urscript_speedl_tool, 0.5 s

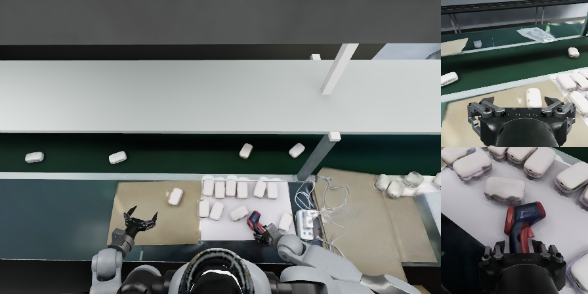R 171 1290 212, -28 88 38, 81 0 59, 56. L -356 1110 280, 20 55 81, 96 3 -26, 102. Camera 1306, -1 88 47, 100 2 0

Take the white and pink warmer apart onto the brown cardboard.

speedl(in_tool([0.004, 0.003, -0.004, -0.01, 0.01, -0.01]), a=5) # right
rq_move(255) # right
speedl(in_tool([0.000, 0.000, 0.000, 0.00, 0.00, 0.00]), a=5) # left
rq_move(0) # left
